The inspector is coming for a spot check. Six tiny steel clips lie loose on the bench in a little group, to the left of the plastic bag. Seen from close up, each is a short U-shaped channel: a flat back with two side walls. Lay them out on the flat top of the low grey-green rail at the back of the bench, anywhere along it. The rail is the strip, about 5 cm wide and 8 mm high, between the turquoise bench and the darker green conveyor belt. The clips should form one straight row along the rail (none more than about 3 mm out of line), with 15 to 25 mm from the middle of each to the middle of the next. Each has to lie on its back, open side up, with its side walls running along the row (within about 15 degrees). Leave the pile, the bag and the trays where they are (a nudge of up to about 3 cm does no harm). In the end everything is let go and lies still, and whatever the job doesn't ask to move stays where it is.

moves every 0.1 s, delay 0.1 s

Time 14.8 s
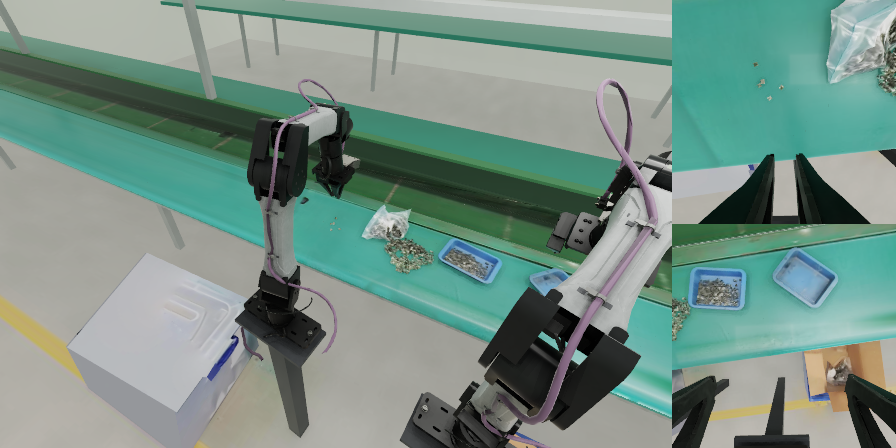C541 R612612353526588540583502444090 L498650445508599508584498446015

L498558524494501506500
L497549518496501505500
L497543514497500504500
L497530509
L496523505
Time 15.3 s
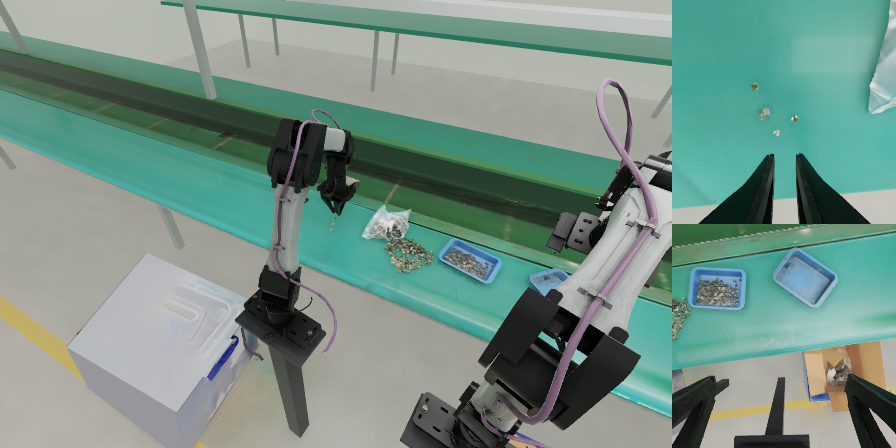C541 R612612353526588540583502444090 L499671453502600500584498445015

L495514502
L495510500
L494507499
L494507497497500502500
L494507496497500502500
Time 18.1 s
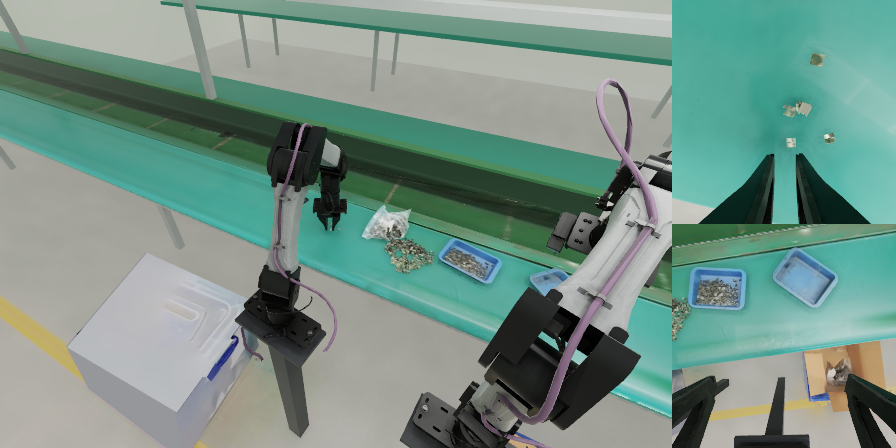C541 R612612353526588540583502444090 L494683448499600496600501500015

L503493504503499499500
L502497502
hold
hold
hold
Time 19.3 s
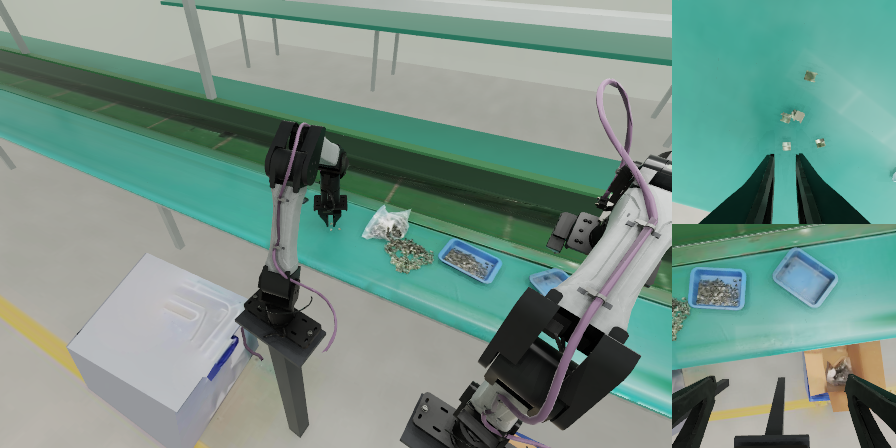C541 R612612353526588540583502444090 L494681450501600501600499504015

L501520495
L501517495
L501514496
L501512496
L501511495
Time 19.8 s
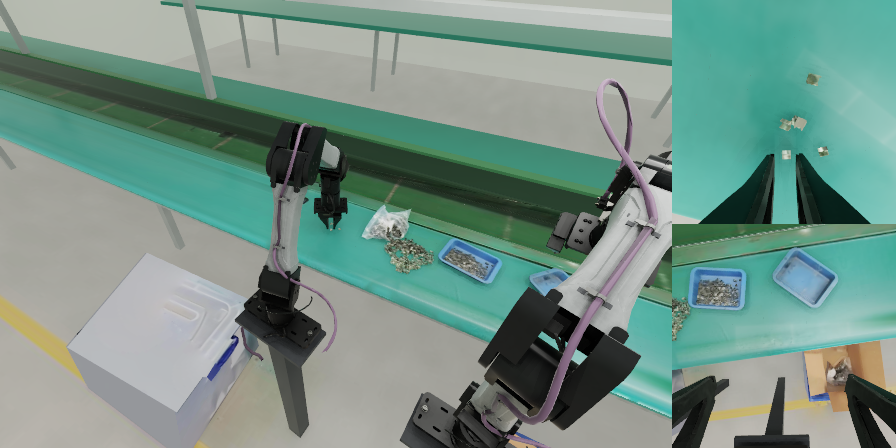C541 R612612353526588540583502444090 L494684450501600501600499504015

L501511495
L501512495497500501500
L500510495
L500506496
L500504497
L499504497
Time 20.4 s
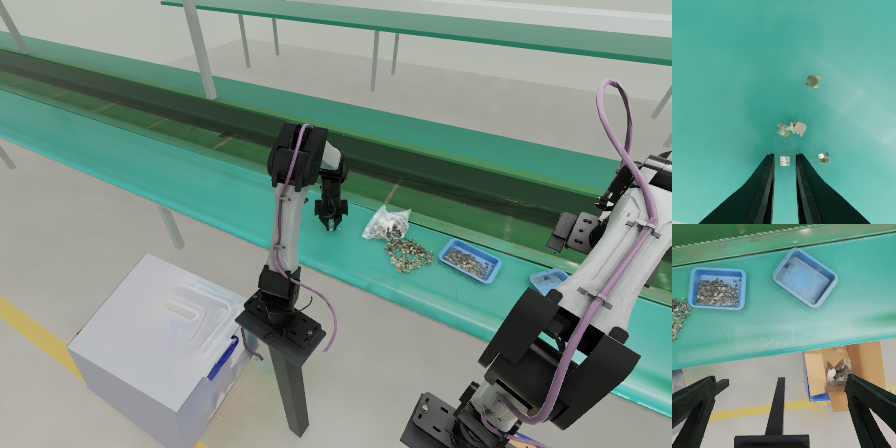C541 R612612353526588540583502444090 L495685450500600500600500504015

L499502497499500500491
L499500497499500500491
L499501497
L499501497
L499501497
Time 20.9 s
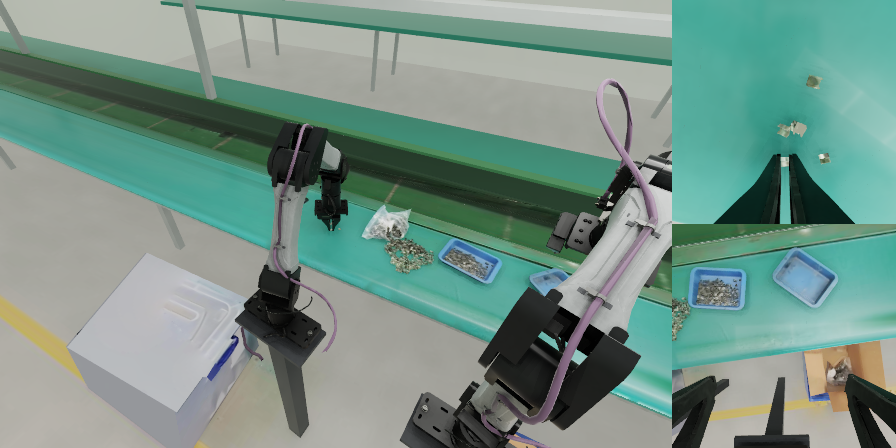C541 R612612353526588540583502444090 L495685450500600501600500504005

L499501497
L499501497499500501506
L499501497
L499501497
L499501497
L501489501500500500500
L503477505502500499500
L508472513504503499500
L513468524507505498500
L521471538510510497500
L526478544510514497500
L532488549509519498500
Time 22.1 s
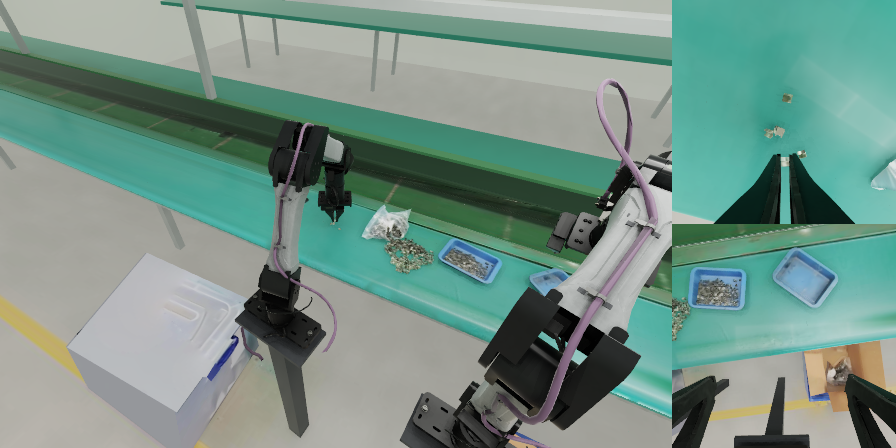C541 R612612353526588540583502444090 L499679456502600506600498500005

L536494551508521499500
L538496550509523499500
L539494550510524499500
L536493543510523499500
L533494539510521500500
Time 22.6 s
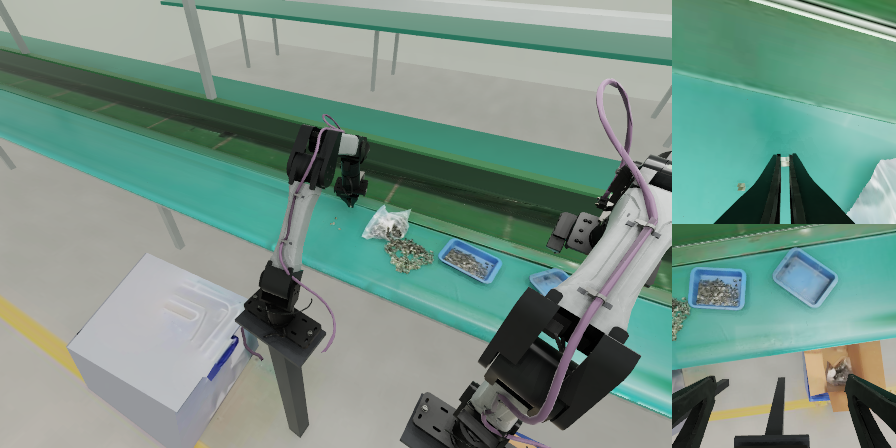C541 R612612353526588540583502444090 L513680475506599514597498476005

L526495530508518500500
L521496524507515500500
L512497515505510500500
L506497510504507500500
L504498508503504500500
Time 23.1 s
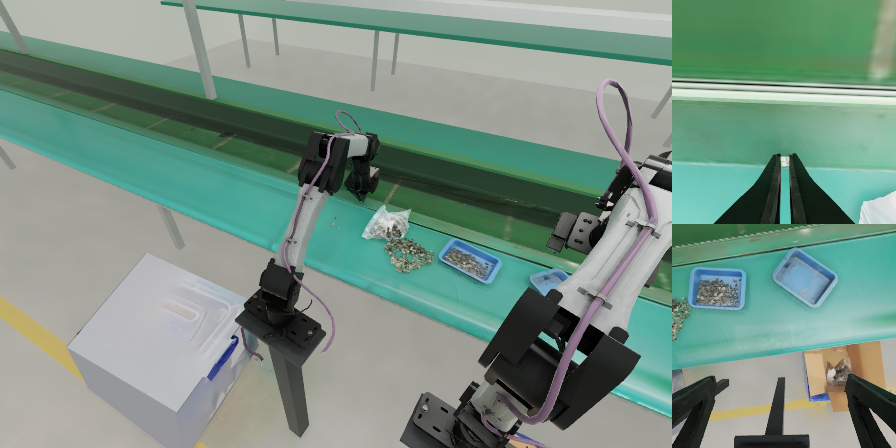C541 R612612353526588540583502444090 L521681484509598519591500460005

L503499508503503500500
L503500508502503500500
L503500508503503500500
L504498508503503499500
L503497508503502499500
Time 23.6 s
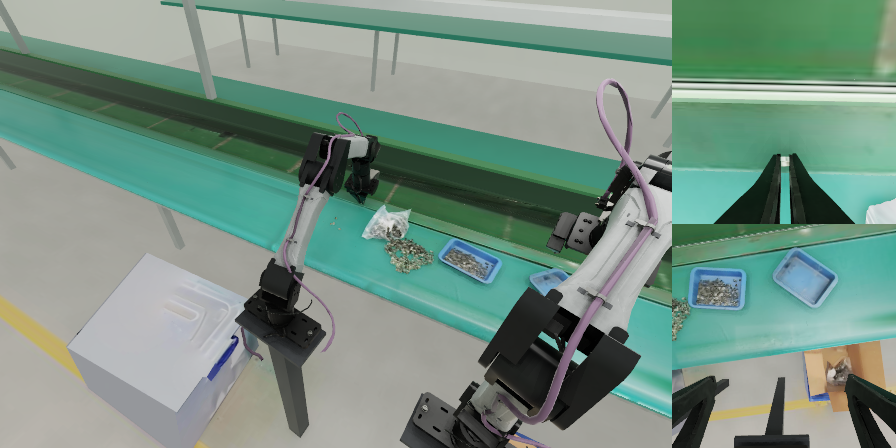C541 R612612353526588540583502444090 L521683483508598518591500458005

L503497508503502499500
L503497508503502499500
L503497508503502499500
L503497508503502499500
L503497508503502499500
L503497508503501499500
L502497506
L501498503
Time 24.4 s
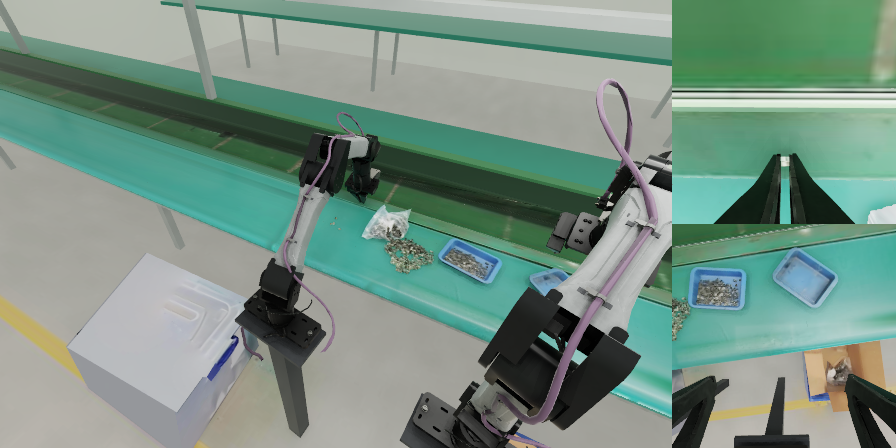C541 R612612353526588540583502444090 L521683485509598520590500457005

L500498501
L500498501
hold
hold
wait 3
L500499499500500500514
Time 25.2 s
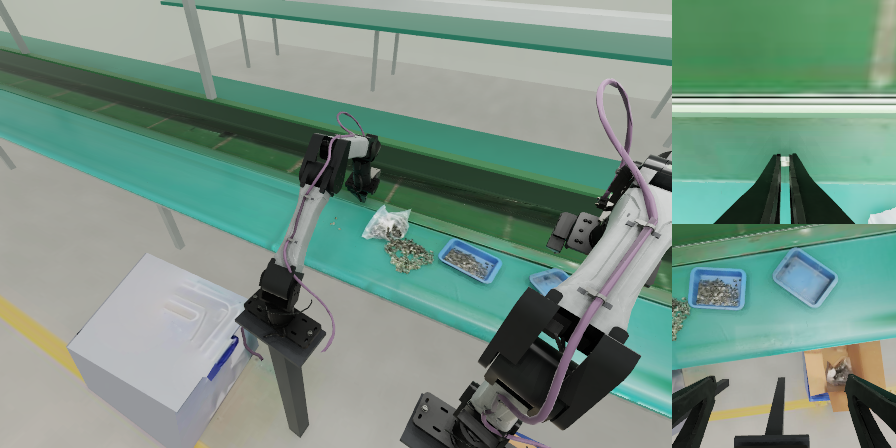C541 R612612353526588540583502444090 L522683485510597521590500456005

L500499499500500500509
L500499499500500500505
hold
hold
hold
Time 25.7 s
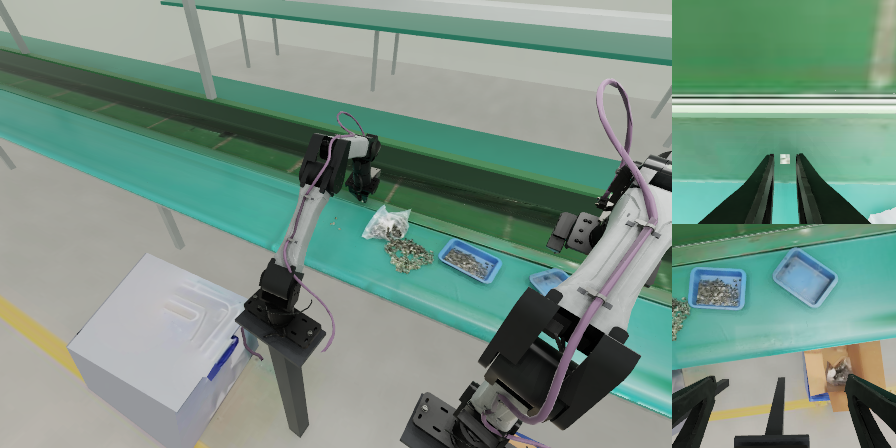C541 R612612353526588540583502444090 L522683486510597521590500456015

hold
L500486500501500500500
L500473501502499499500
L495469495501494498500
L491467489500489497500
L481473474496479497500
L474482461491472498500
L467492450488464499500
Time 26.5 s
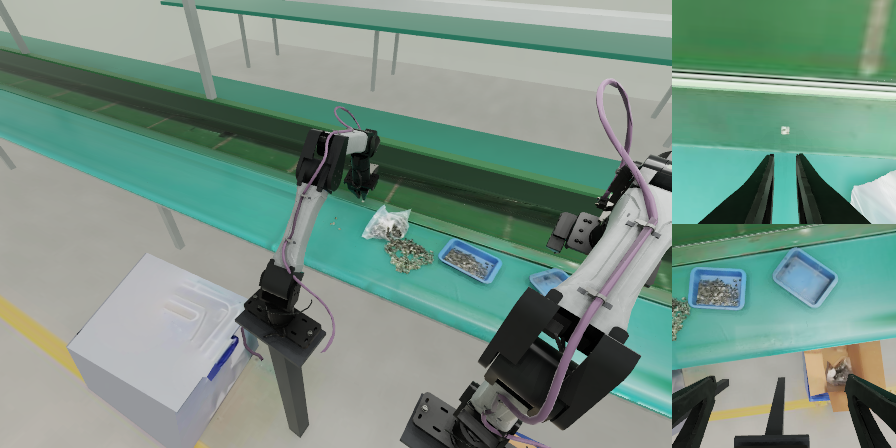C541 R612612353526588540583502444090 L520677481509598519594498465015

L462497445487459499500
L460499443488457500500
L463497446490457500500
L471496457493464500500
L478498466495469501500
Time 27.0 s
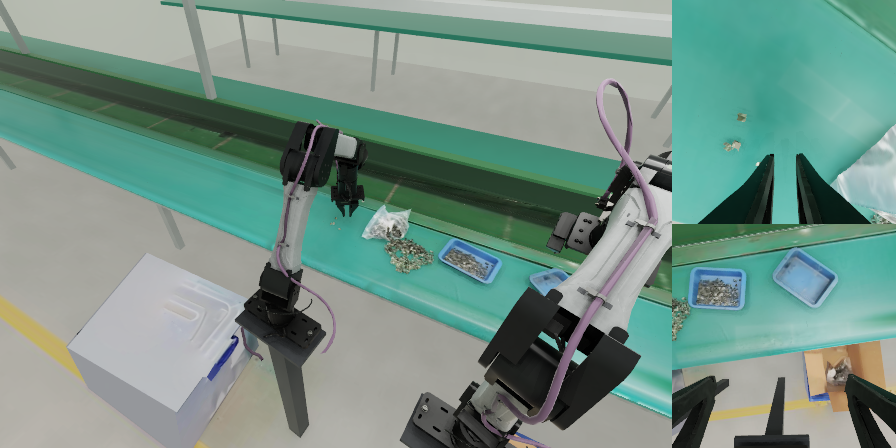C541 R612612353526588540583502444090 L506678457501600503600498509015

L486500480497479500500
L491503489498486500500
L495503495499491500500
L496503497500494500500
L496503496499496500500
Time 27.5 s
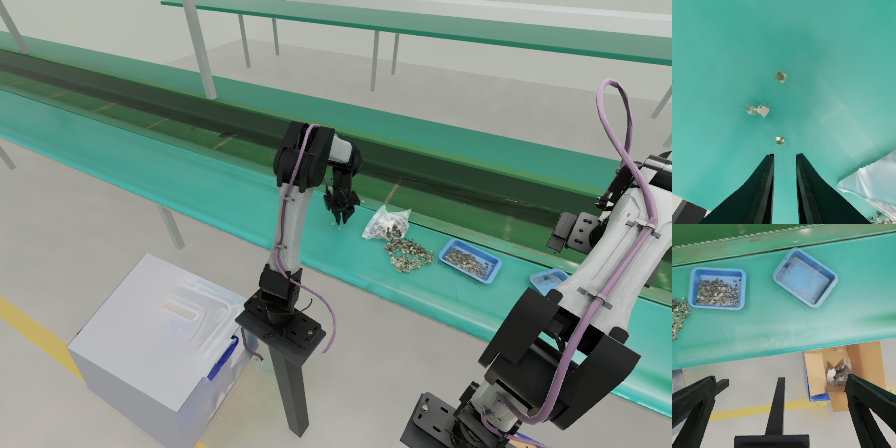C541 R612612353526588540583502444090 L503679451500600500596500529015

L496504495499497501500
L496502495499497500500
L496502495
L496501495
L496500496
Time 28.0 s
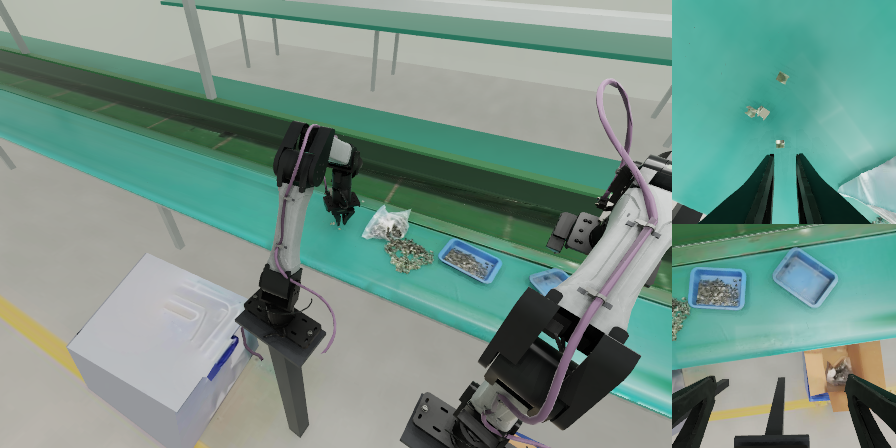C541 R612612353526588540583502444090 L503681451500600501595500530015

L496499496
L496500496
L496499496
L497498497
L499497498
L500496499
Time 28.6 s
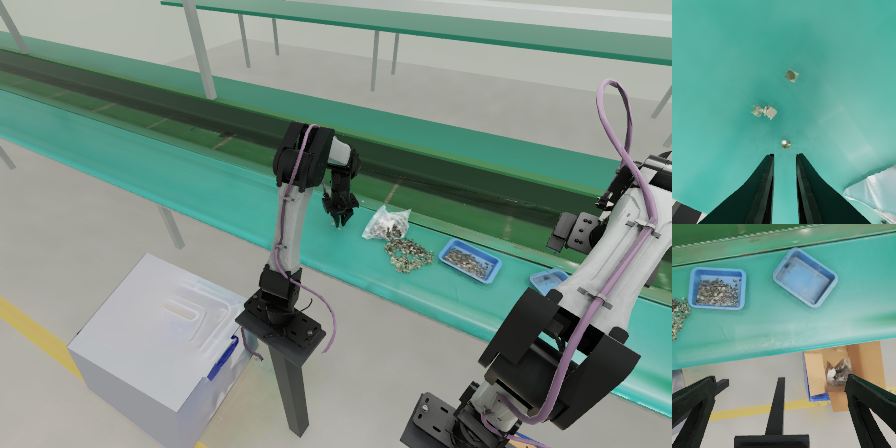C541 R612612353526588540583502444090 L502681450500600499595500532015

L500497499
L500498499
hold
hold
hold
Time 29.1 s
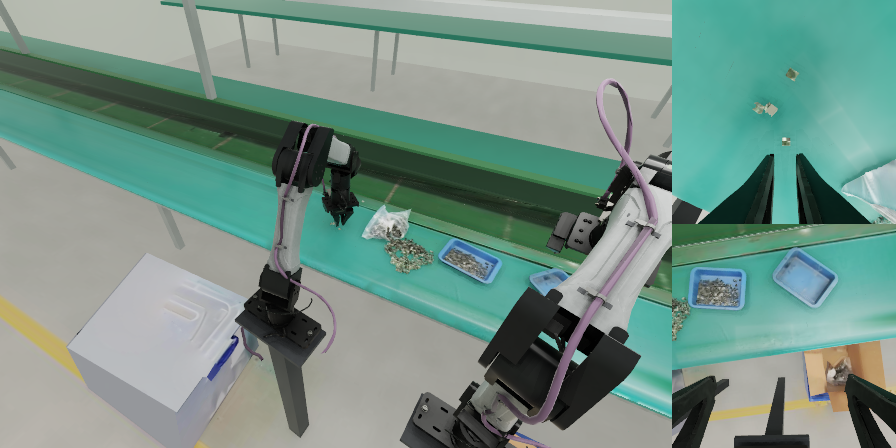C541 R612612353526588540583502444090 L502680450500600500595500532015

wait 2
L500504501
L501508501500499500500
L501510502
L501513502
L501515503
L501517502
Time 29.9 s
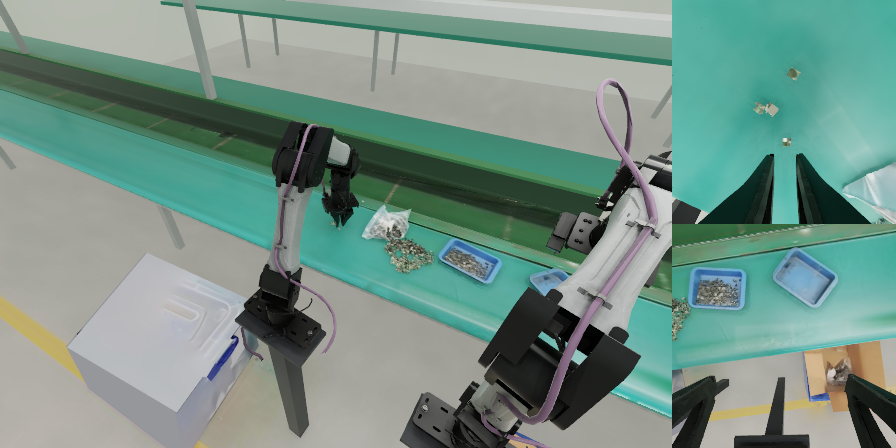C541 R612612353526588540583502444090 L502681450500600500594500533015

L501517502
L500516501
L500515501
L500514500
L500513500
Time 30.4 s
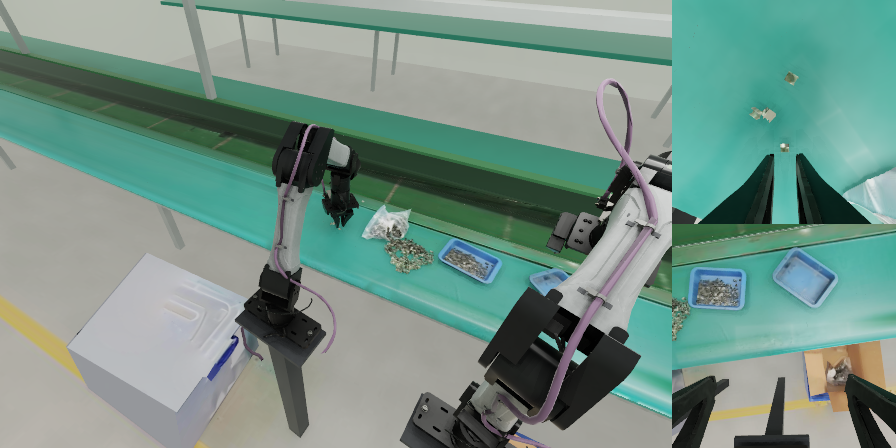C541 R612612353526588540583502444090 L502682451501600501594499533015

L500513500
L500513499
L500511499
L500506500
L500502501
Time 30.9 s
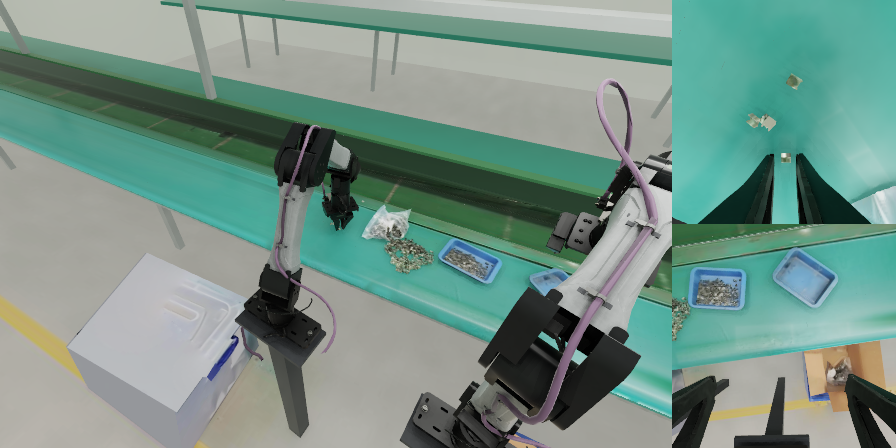C541 R612612353526588540583502444090 L502685450500600500594500533015

hold
hold
hold
hold
L500500500499499501491
L500500500499499501491
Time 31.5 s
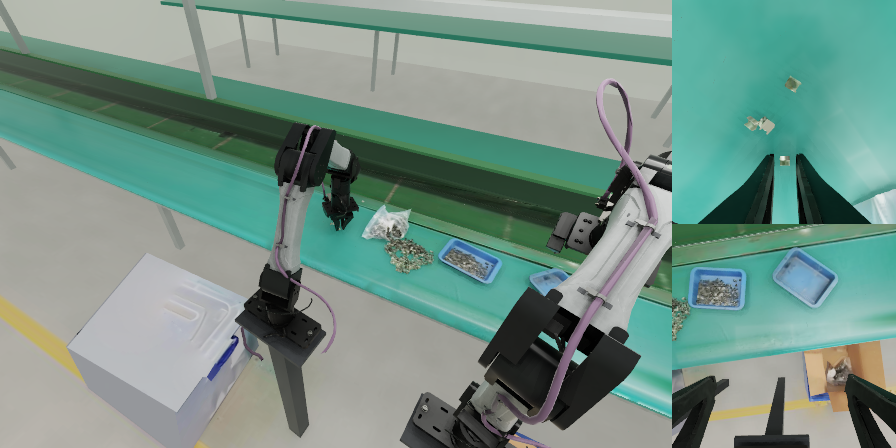C541 R612612353526588540583502444090 L502685451500600500594500533012

hold
hold
hold
hold
L501488503502501500507
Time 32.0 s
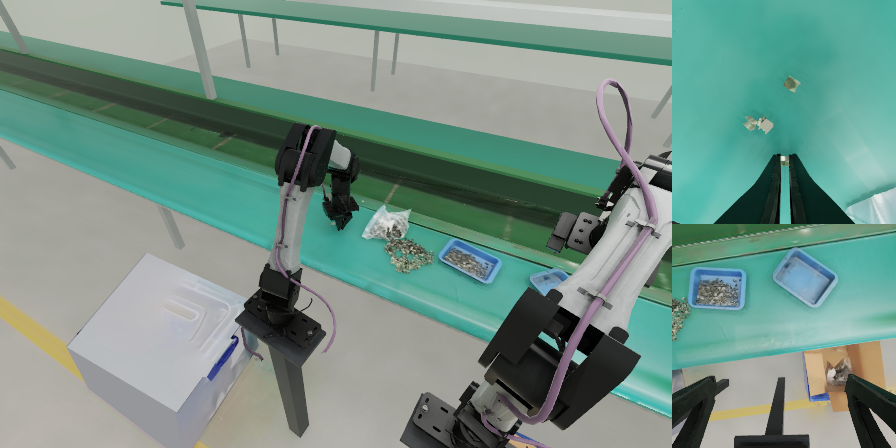C541 R612612353526588540583502444090 L502685451500600499594500534005

L503476507504501499500
L507471518506507498500
L512468528509512497500
L517475541511522497500
L520485548511530498500
